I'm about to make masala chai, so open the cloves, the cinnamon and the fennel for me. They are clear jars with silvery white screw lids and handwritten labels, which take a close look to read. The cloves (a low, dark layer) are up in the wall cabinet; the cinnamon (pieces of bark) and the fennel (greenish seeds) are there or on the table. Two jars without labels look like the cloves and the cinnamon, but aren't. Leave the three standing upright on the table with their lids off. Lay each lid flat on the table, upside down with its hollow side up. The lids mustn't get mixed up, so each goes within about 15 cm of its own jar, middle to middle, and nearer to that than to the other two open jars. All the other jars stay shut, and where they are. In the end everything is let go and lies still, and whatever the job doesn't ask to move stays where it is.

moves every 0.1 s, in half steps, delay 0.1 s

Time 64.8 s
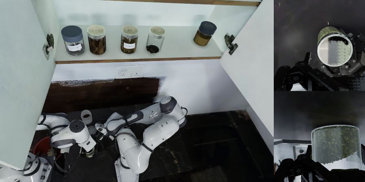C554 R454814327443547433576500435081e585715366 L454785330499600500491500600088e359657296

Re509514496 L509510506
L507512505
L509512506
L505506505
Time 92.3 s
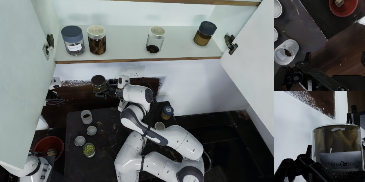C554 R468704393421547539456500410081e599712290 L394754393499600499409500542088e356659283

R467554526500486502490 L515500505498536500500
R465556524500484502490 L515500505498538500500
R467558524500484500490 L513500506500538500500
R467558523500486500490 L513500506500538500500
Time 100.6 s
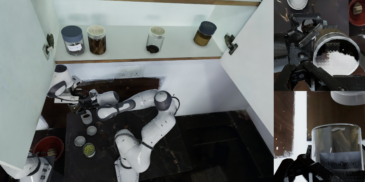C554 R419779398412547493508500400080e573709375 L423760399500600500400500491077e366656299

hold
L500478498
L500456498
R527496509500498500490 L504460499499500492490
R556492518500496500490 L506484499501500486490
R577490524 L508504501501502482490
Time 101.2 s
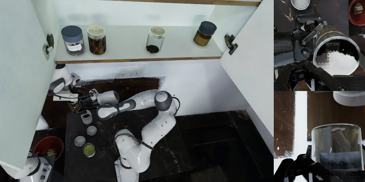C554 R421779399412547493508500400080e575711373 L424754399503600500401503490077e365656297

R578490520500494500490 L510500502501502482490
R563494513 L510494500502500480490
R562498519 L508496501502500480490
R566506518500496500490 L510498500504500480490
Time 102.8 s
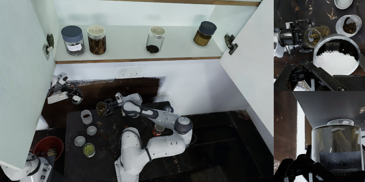C554 R464804407413547486516500401080e602734342 L433751400551586504415552492077e353658294

R503546496 L510496500501500482490
R496534499 L510496502501502482490
R498526500 L512494502503502482490
R502512500 L510494502504500480490
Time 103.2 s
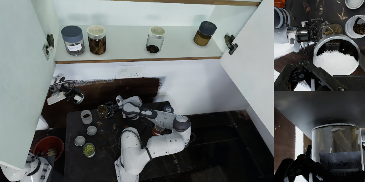C554 R465813407413547485517499401080e601736344 L435750401562579505422562493077e350659295

R502506498 L510498500502498480490
R502504498500500500514e497486506 L510498502502500480490
R503504496500500500507e497482508 L510496502503500482490
R514498499500500500507 L510494502503500482490
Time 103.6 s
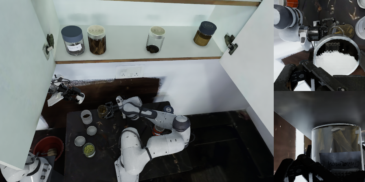C554 R465814407413547485516500401082e601736344 L437750401571570506430572493077e346660297

R524488500 L510496500504500480490
R546474504 L510496502502500480490
R560468503 L509498504501500482490
R564464504 L509496504503500482490
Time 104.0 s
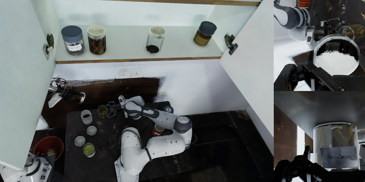C554 R471811409413547486516500401087e602734341 L439749401580560507440580494077e342662299

R560466503 L509496504504500480490
R530452501499486508500 L510496502502498480490
R507440497495474515500 L510496502501500482490
R490432500490472521500 L510496502503500482490e489506514
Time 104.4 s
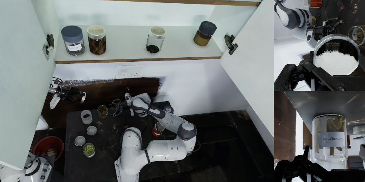C554 R481802409412543481521500402087e605731332 L442748402587549508451587495077e339663302

R493438503491478519500e491504537 L510496502501500482490
R495436495489482518500e493492527 L510496502502500480490
R493432493489486516500 L510498502503500482490
R489436494489490516500 L509496504503500482490
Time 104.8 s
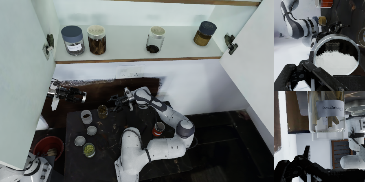C554 R479789409411529465536496407087e603734338 L444747402592538508462593496077e337664306

R485438493487496516500 L510496502501500482490
R486440489487498514500e498484502 L508496503502500480490
R484438489490500512500e498470500 L508496503502498480490
R480440488492504509500 L510496502501500482490
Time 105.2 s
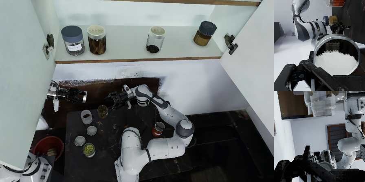C554 R475776408410515460539492408087e603735340 L446746402596525508475597497077e334666310

R476442489492508509500 L510496502503500482490
R476444487492510509500 L509496504503500482490
R476442487494512509500e507482475 L508496503501498482490
R471442491499514506500e505472474 L510498502501500482490
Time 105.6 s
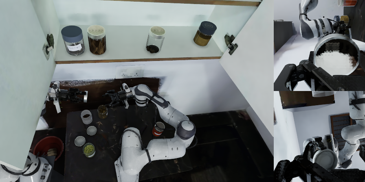C554 R470764407407507465535490407087e603732337 L448744402599513509487599499077e332668315

R468446488501516504500 L509498504502500480490
R472448489503518505500 L506500503501500486490
R477458490505518507500 L502500502501498492490
R481466491505516505500e505492472 L502498500
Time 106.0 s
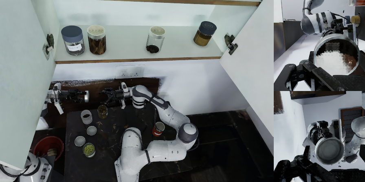C554 R464753406403504476524492403087e604729333 L450744403600502509498600500077e331670320

R489482492504508503500e500480488
R491486494504506501500 L500502500498500498490
R491484496504508501500
R487482494506510503500 L500502500
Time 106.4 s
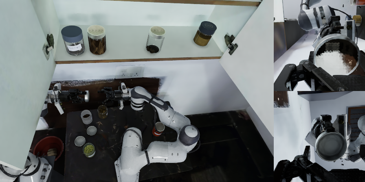C554 R461748405402502483517495402087e605728330 L450744403600501509499600500077e330670321

R492486490504508503500
R495486495504506503500e500490488 L500502500500500498490
R496490497e499482494
R495492495502504500500
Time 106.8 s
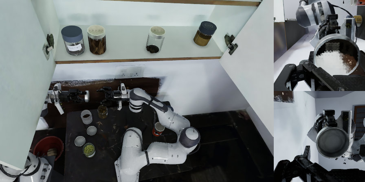C554 R459746404401501488512498401087e605729328 L450744403600501509499600500077e330670321

R495490495504506503500
R493490495504506503500
R497494493e499492494
Re499484496
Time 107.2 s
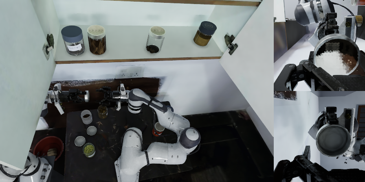C554 R458744404400500492508500400087e605728328 L450744403600500509500600500077e330671321

hold
hold
hold
hold
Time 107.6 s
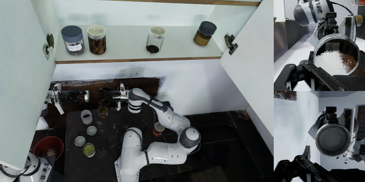C554 R458744404400500492508500400087e605726327 L450744403600500509500600500077e330671321

hold
hold
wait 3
R476498496
R453496491
